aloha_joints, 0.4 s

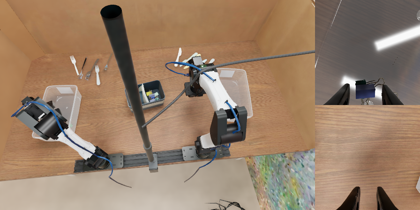R joints 5 79 66 -68 0 5, 268 -232 164, 16 0 -99, 0 -100 0, 19. L joints 49 108 66 -35 5 26, 256 517 26, 19 7 -98, 37 -93 0, 35. Camera -188 -23 965, 46 -2 -89, -9 -100 -2
[0.851, 1.889, 1.144, -0.615, 0.090, 0.456, 0.37, 0.090, 1.380, 1.159, -1.182, 0.009, 0.082, 0.21]

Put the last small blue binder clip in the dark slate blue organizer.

[0.851, 1.895, 1.140, -0.612, 0.091, 0.456, 0.24, 0.090, 1.380, 1.159, -1.182, 0.009, 0.082, 0.21]
